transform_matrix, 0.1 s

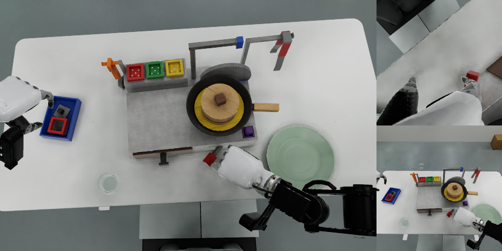R 271 -86 26, 11 15 -98, 59 78 19, 76, tips 0 105 197, 5 193 206, -15 120 160, -37 126 155, -58 132 150. L 395 328 212, 1 -16 -99, 87 -49 9, 37, tips 5 101 200, 7 171 213, 18 115 159, 40 119 155, 62 123 151. Camera 146 -8 861, 30 2 -95, -5 -100 -4
right matrix: -0.797 0.594 0.111 0.271 0.604 0.782 0.152 -0.086 0.004 0.188 -0.982 0.026; gripper: 0.076; thumb: 0.000 0.105 0.197; index: 0.005 0.193 0.206; middle: -0.015 0.120 0.160; ring: -0.037 0.126 0.155; little: -0.058 0.132 0.150
left matrix: 0.493 0.870 0.012 0.395 0.859 -0.485 -0.162 0.328 -0.135 0.091 -0.987 0.212; gripper: 0.037; thumb: 0.005 0.101 0.200; index: 0.007 0.171 0.213; middle: 0.018 0.115 0.159; ring: 0.040 0.119 0.155; little: 0.062 0.123 0.151

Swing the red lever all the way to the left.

right matrix: -0.807 0.580 0.107 0.271 0.590 0.787 0.179 -0.087 0.019 0.207 -0.978 0.034; gripper: 0.081; middle: -0.015 0.120 0.159
left matrix: 0.494 0.870 0.013 0.395 0.859 -0.485 -0.163 0.328 -0.136 0.091 -0.987 0.212; gripper: 0.043
